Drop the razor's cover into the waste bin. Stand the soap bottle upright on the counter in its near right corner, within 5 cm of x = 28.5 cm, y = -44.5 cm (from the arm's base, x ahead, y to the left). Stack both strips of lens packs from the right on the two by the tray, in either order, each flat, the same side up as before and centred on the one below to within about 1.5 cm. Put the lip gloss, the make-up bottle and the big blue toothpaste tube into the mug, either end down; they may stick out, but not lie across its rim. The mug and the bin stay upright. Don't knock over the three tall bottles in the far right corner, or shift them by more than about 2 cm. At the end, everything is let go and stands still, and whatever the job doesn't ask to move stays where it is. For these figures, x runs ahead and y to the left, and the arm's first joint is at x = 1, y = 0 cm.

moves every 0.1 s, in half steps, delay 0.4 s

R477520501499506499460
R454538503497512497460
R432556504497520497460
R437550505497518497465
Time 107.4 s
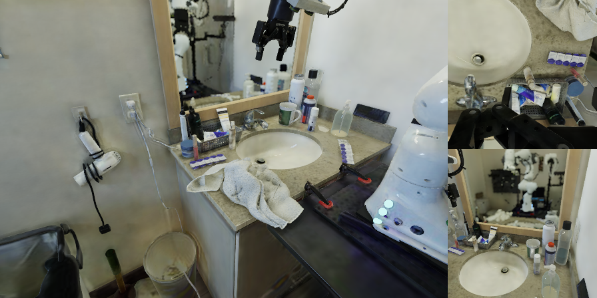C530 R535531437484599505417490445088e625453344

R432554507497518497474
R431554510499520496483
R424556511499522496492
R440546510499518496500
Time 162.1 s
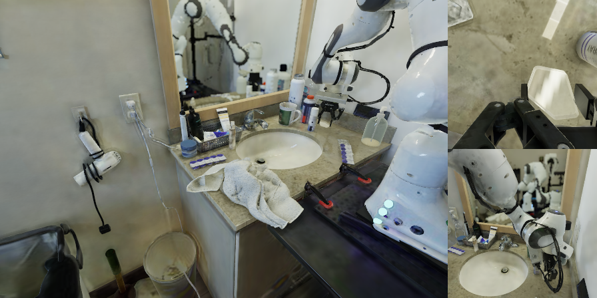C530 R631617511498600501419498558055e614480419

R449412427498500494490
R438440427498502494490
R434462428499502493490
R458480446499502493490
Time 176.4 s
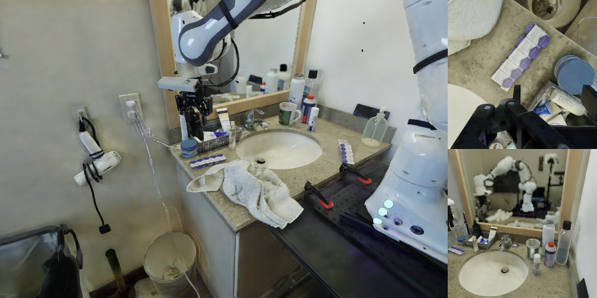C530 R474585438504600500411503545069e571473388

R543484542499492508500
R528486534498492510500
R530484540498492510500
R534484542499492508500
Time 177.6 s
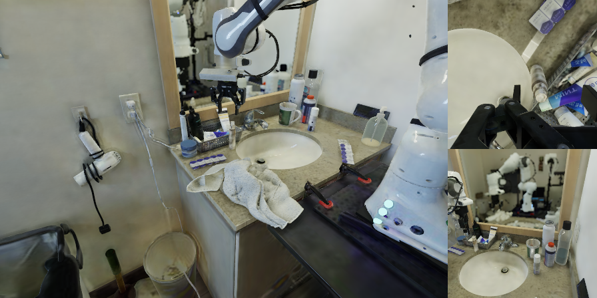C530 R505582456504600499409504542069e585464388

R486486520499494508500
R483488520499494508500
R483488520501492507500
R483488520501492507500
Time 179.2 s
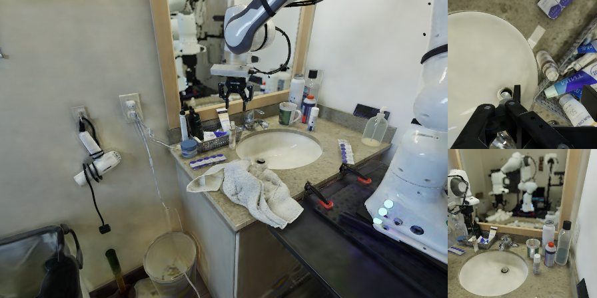C530 R512580462501600499408501539069e589463387

R497510500
R499506501
hold
hold
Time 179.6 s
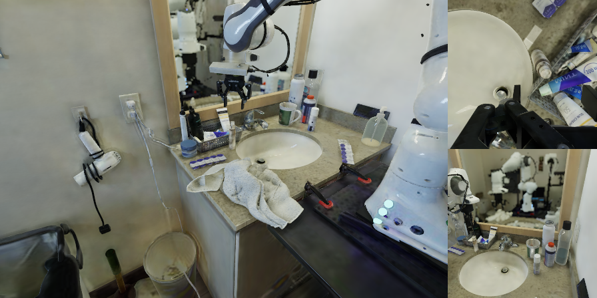C530 R510579463500600500407500538069e589463388

hold
R503498497
R503498497
R503498497
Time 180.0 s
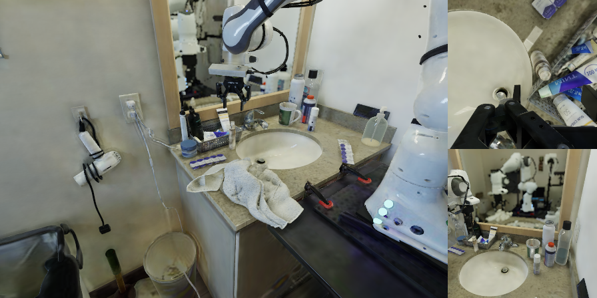C530 R509580463500600499407500538069e588463389

R503498497
R503498497
R503498497
R503498497
R503498497
R501524499500500500477
R500546497500500500477
R499554499500500500480
R497562503501500501489
R495560507
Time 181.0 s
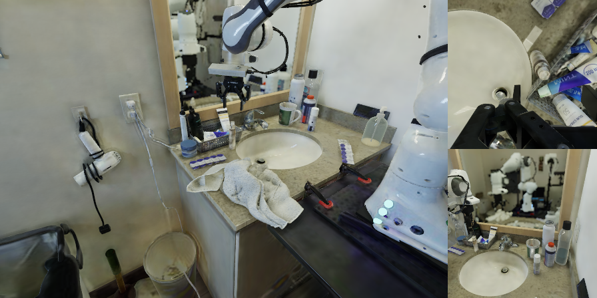C530 R509580463500600500407500538068e588464389

R495552507
R497544508
R498530507
R498526507
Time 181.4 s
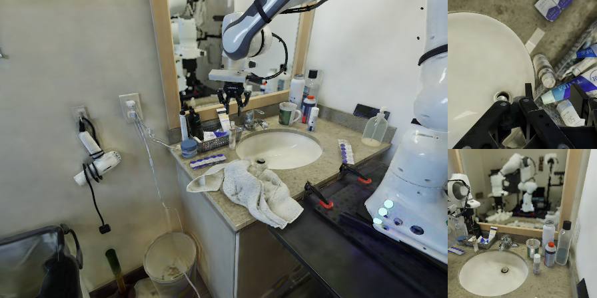C530 R509585462501600498407502538046e587465390

R499524508
R499526508
R499530508
R499530508
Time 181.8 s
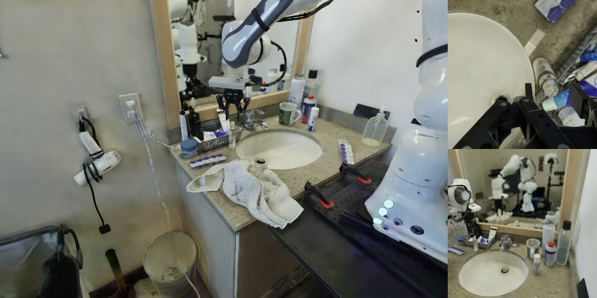C530 R509591462501600498407502538046e585467392

R499526508
R501518507
R502514509
R502510509
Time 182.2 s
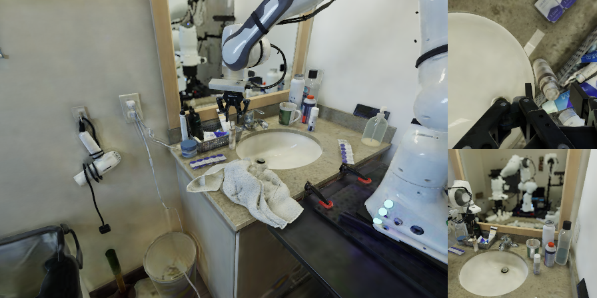C530 R509593462500600497407501538046e584467393

R502508509
R502510509
R501508507
R501506504
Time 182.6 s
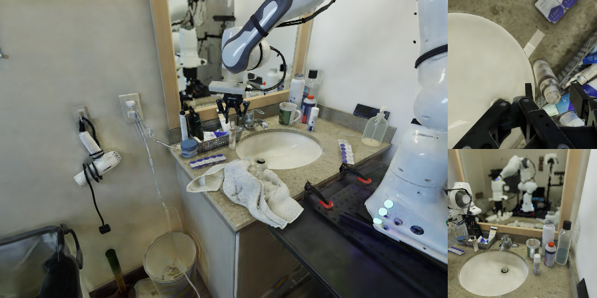C530 R509595462500600497407501538046e583468394

R500504503
hold
hold
hold
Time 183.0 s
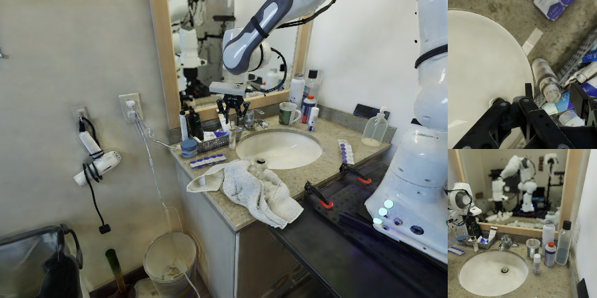C530 R509596463499600499407500538046e583468394

hold
hold
R500498500500502500460
R500498500500502500460
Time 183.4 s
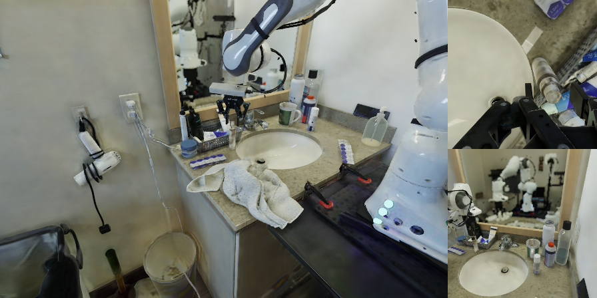C530 R509596463500600500407500537046e583468394

R500498500500500500460
R500498500500500500466
R500498500500500500475
R500498500500500500478
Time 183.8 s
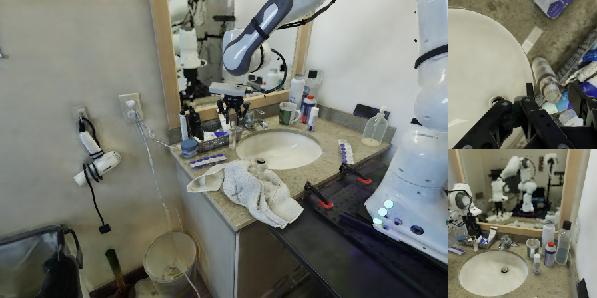C530 R509596463500600500408500538039e583468394

R500498500500500500478
R500458500499500499478
R500416500
R505378503
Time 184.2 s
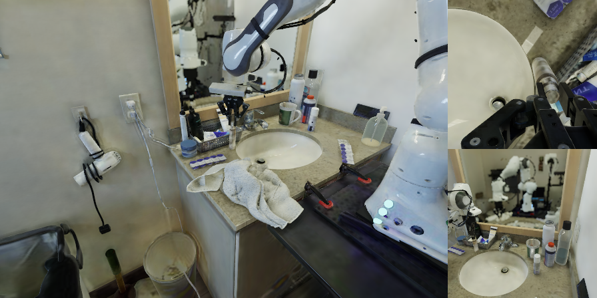C530 R509596463500600500408500538022e583468393

R511352504
R526344509
R539350517
R559368533
R574384547494500500490
R580416555493500501490
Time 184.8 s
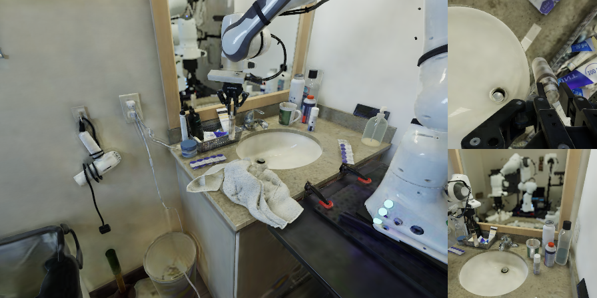C530 R508585465500600501408500538022e586465391

R580442555493500501490
R573460550493500504490
R551474530493500504490
R548482530491500505490
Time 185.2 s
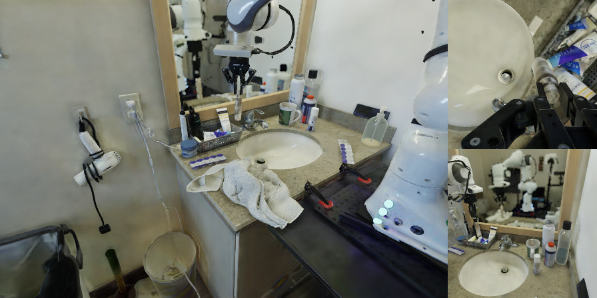C530 R516563472502600503409500541022e592460385

R550486533490498504490
R561486542490498504490
R548488533491498505490
R547494538491498505490
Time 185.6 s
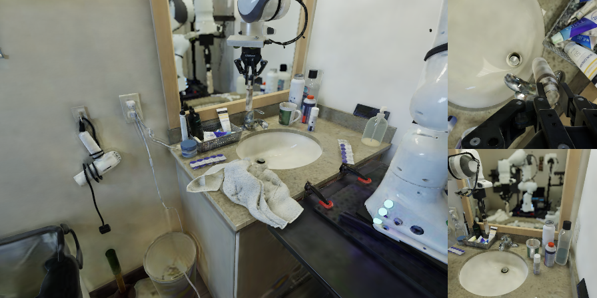C530 R528558481502600504410500544022e596460386

R548500543491498505490
R553504552493498504490
R541504541493498504490
R543506545491498505490
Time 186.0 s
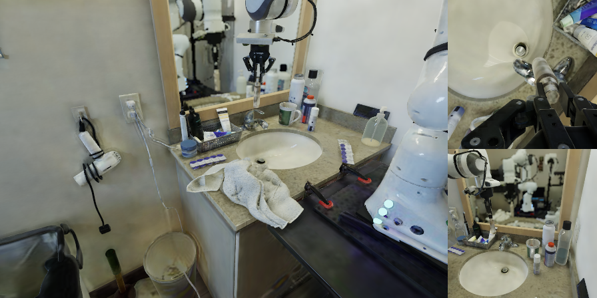C530 R537557488502600503411500546022e597460387

R545504548491498505490
R553504557491498505490
R541504544491498505490
R544504547491498505490
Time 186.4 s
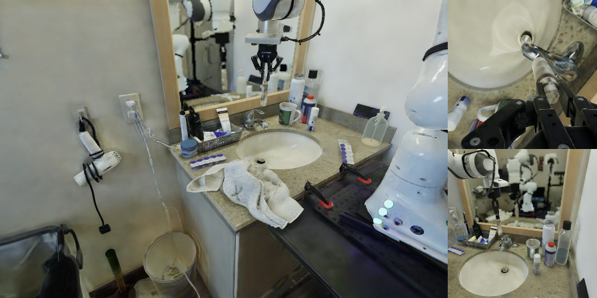C530 R546557495503600503412501547022e599461390

R544504549491498505490
R552504556493498507490
R540504545493498507490
R542506548493498507490
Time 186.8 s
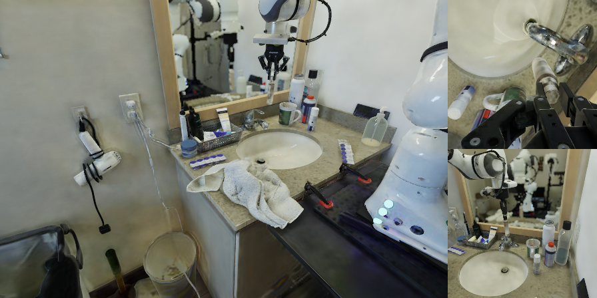C530 R555558503503600503413501549022e599462393

R545506551493498507490
R552506558493498507490
R538504546493498507490
R542506548493498507490
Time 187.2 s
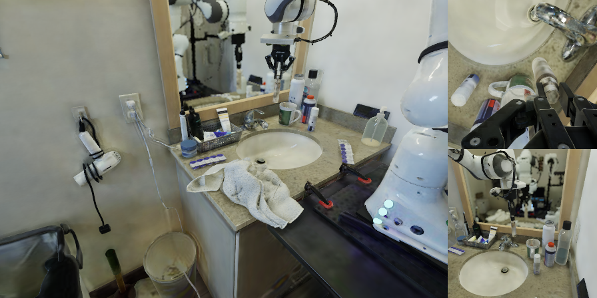C530 R563559509503600503414501551022e600464397

R543506552493498507490
R549506555493498507490
R540506548493496507490
R534506545493496507490
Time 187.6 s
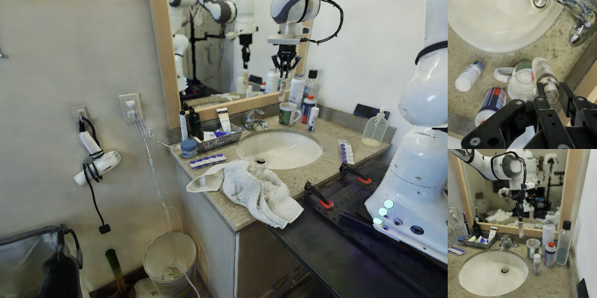C530 R572560518503600503415501553022e601467402

R526506538493496507490
R520506535493496507490
R518504529494496508490
R514504525494496508490
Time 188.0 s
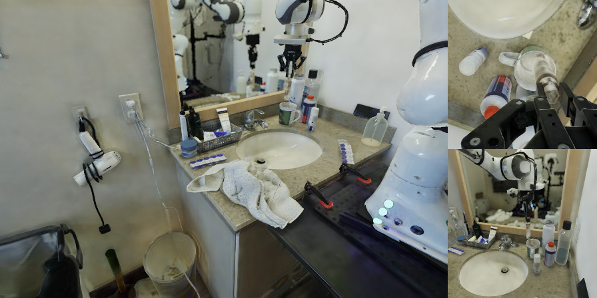C530 R580560524503600503416501554022e602470407

R512504519494496508490
R508502515494494508490
R506502513494494508490
R505502512494494508490
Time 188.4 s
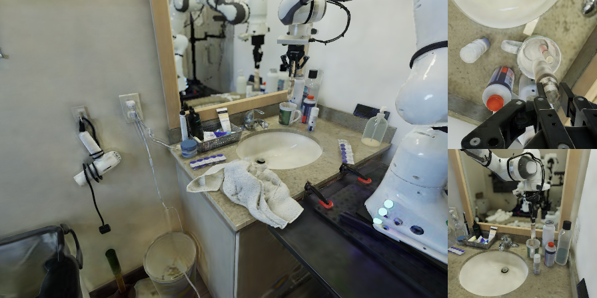C530 R586561530504600502417502555022e602474411

R505504512494496508490
R502504509494496508490
R498504504494494508490
R494502500494494508490
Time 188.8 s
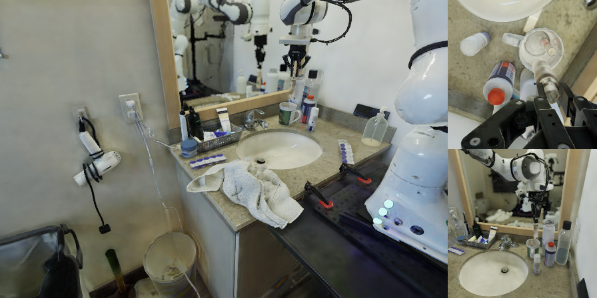C530 R588562532504600502417502555022e603475413

R493502498494494508490
R492500497494494508490
R492500497494494508490
R494502500495494507490
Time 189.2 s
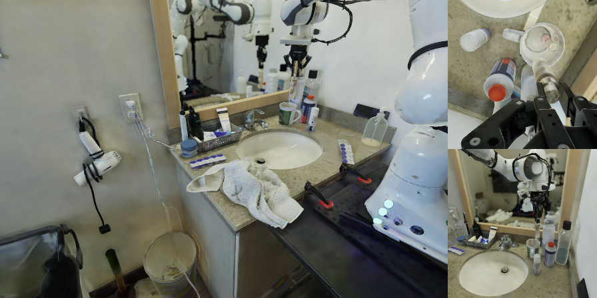C530 R590562534504600502417502556022e603477414

R497502500497496503490
hold
R496502498
R494500500
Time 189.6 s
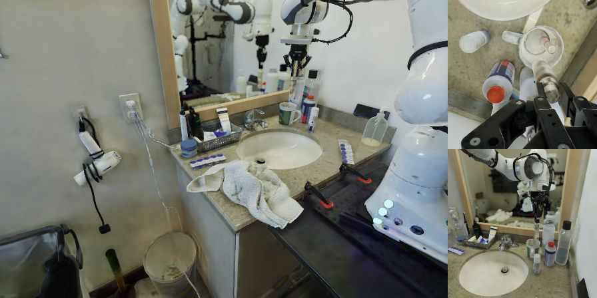C530 R589562534502600501416501555022e603477415

hold
hold
hold
hold
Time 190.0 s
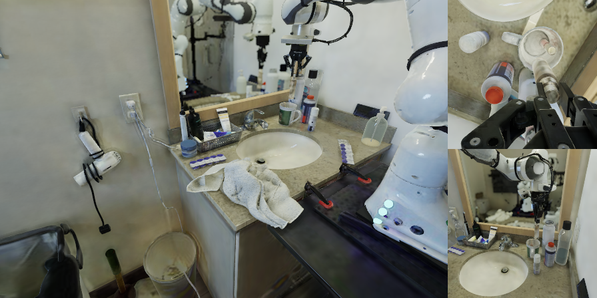C530 R589562534501600500415501553022e603478416

hold
R503530495
R503560492
R503562492
R500580494
R499586499
R496584498
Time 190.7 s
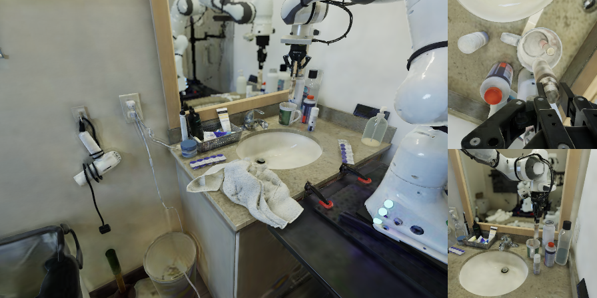C530 R589562534501600500415501553022e603478416

R496584498
R496576498
R497564500
R497552500
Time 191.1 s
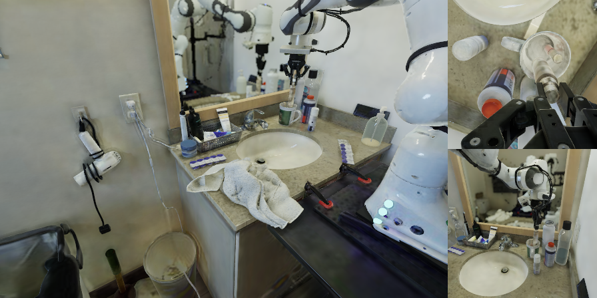C530 R589574533501600498415502553022e603480418

R497538500
R497530500
R497526500
R499524501
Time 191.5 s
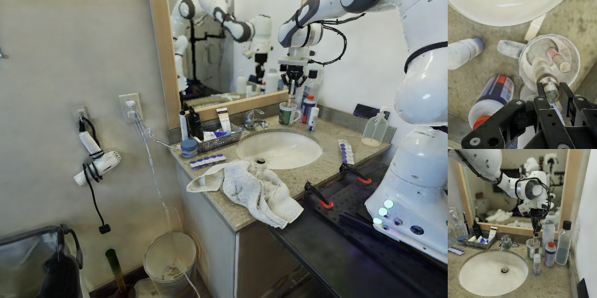C530 R589584533502600498415503553022e602483420

R499524501
R499524501
R499526501
R497522500
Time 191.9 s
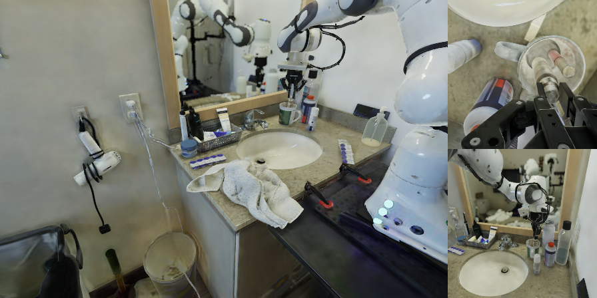C530 R589589533501600498415503553022e602484421

R497516500
R497510500
R499504501
hold
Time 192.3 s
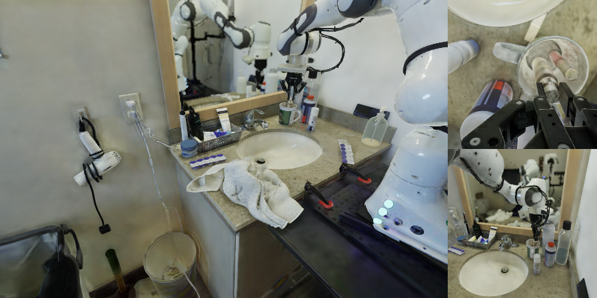C530 R589592533502600498416503553022e602486422

hold
R499500496
R500498494
R500494494
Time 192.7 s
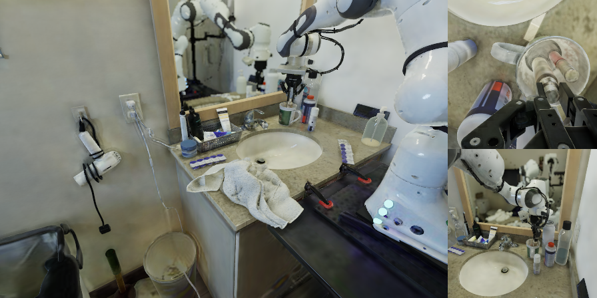C530 R588594533501600498416502554022e601486422

R500492494
R499492496
R499494496
hold
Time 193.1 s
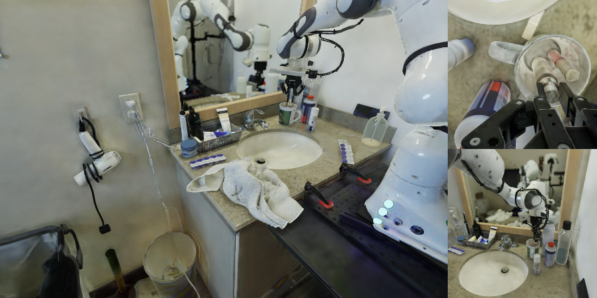C530 R588595533501600500416501554022e601486422

hold
hold
hold
hold
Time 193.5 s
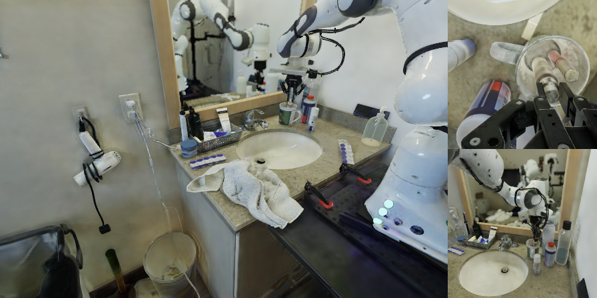C530 R588594533501600500416501554022e602485421

hold
R501500501500500500522
R501500501500500500522
R501500501500500500523
R501500501500500500515
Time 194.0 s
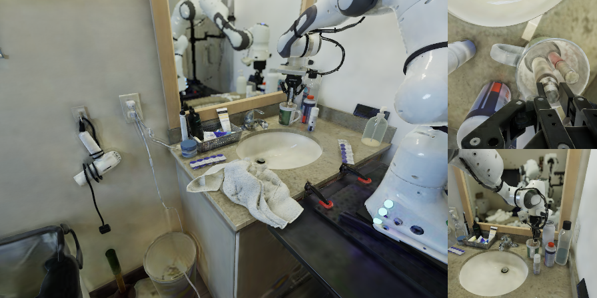C530 R588594532501600500415501553022e601485421

R503462500500500500507
R503422497
R513422470
R525434438497498500500
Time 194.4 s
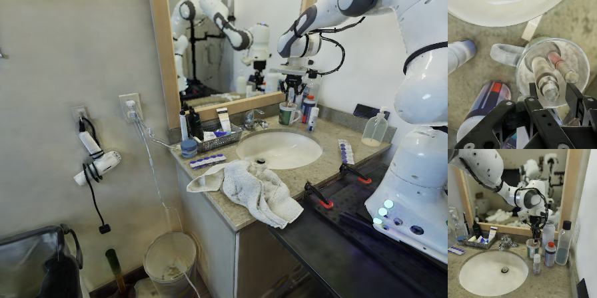C530 R588594532501600500415501553041e602484421

R532462418496496498500
R537492400494494500500
R541510395496494498500
R541520395499494499500
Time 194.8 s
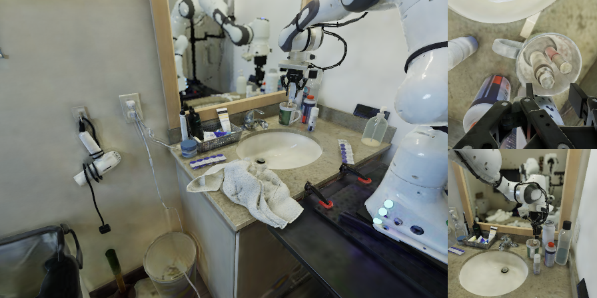C530 R589586533500600502416499553044e602481418

R531516420
R531514420501494499500
R531512420503494497500
R537514412503492497500
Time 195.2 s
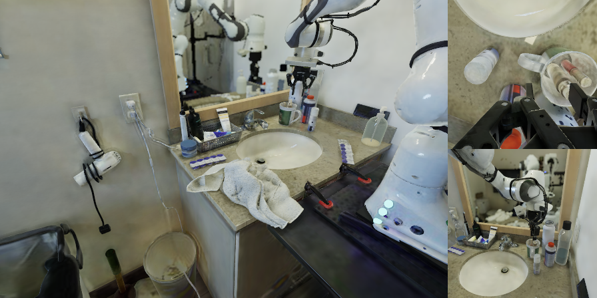C530 R594584521500600499414500552044e605473411

R530508431503494497500
R531508430503494497500
R534508427503494497500
R539512417504492496500
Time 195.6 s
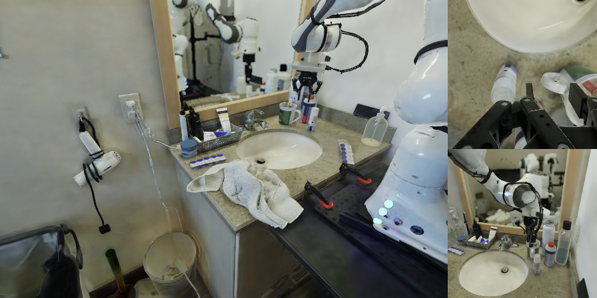C530 R598587510499600498414500550044e607467404

R532506437504494496500
R534504433504492496500
R535504431504492496500
R542508423504492496500
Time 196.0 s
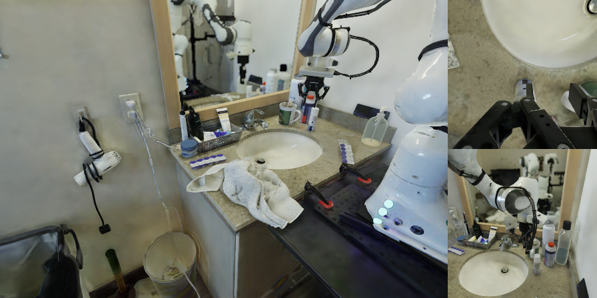C530 R602590500499600498413500549044e609464399

R535502443504494496500
R536502439504492496500
R537502436504492496500
R543506428504492496500
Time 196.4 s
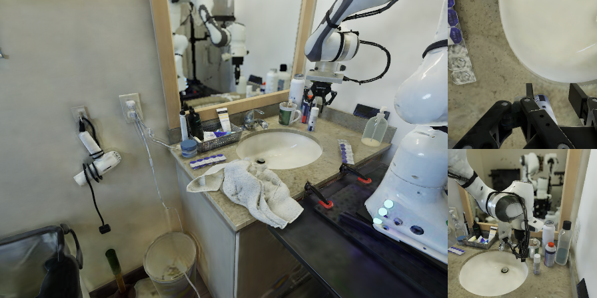C530 R606593490499600498412500547044e611460393

R535502445504492496500
R536500444504492496500
R538500440504492496500
R544504432504492496500
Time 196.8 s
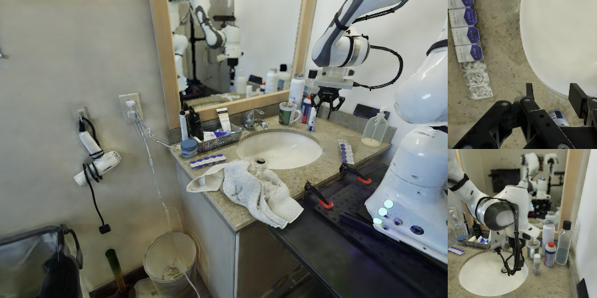C530 R611596477499600498411500545044e613457386

R536500450506494498500
R537500448506494498500
R539500444506492498500
R542500439506492498500
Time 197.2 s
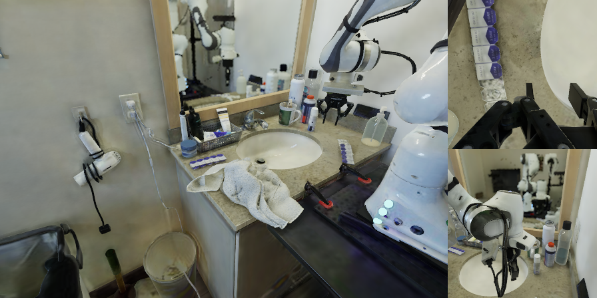C530 R614598468499600498410500543044e615455382

R536498453506492498500
R534494460506494498500
R530492471506494498500
R530492476506494498500
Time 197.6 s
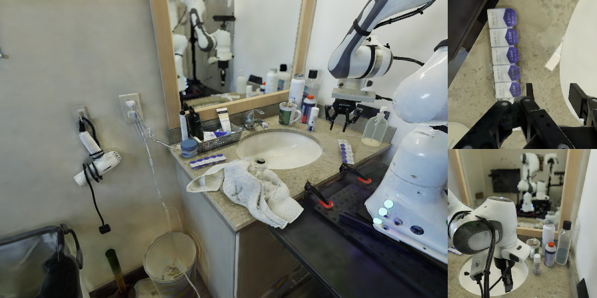C530 R618601458499600497409500541044e617454376

R529492482506494498500
R526490487506496495500
R524490494506496495500
R523488499506496495500
